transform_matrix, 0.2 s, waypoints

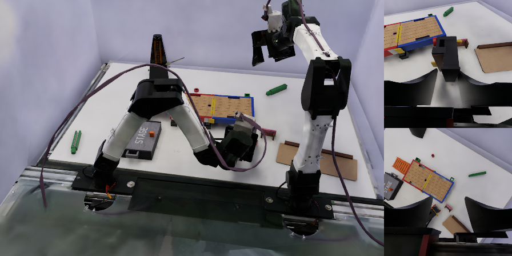R 413 -180 274, 64 43 -64, 53 -85 -4, 90. L 209 -130 48, 93 -29 -21, -30 -95 -2, 54. Camera -714 -79 863, 77 11 -63, 14 -99 0
right matrix: 0.560 0.528 0.639 0.413 0.308 -0.848 0.430 -0.180 0.769 -0.044 -0.638 0.274; gripper: 0.090
left matrix: 0.189 -0.305 0.933 0.209 -0.085 -0.952 -0.294 -0.130 0.978 -0.024 -0.206 0.048; gripper: 0.054

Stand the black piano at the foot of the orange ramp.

right matrix: 0.559 0.528 0.639 0.413 0.308 -0.848 0.430 -0.180 0.770 -0.043 -0.637 0.274; gripper: 0.091
left matrix: 0.187 -0.312 0.931 0.210 -0.063 -0.950 -0.306 -0.139 0.980 -0.002 -0.197 0.054
